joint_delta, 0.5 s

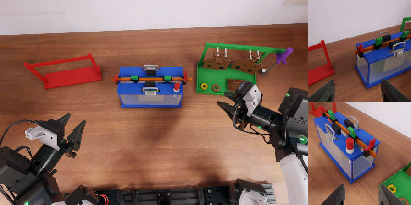R joints -16 57 44 -30 -54 -41, 283 -190 239, 64 65 -41, 73 -68 6, 33. L joints 39 33 29 -25 64 27, 232 250 249, 88 -44 -21, -45 -89 -1, 47. Camera 72 27 797, 35 -1 -94, -4 -100 0

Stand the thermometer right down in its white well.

R341331376548416610501 L500500500500500500499
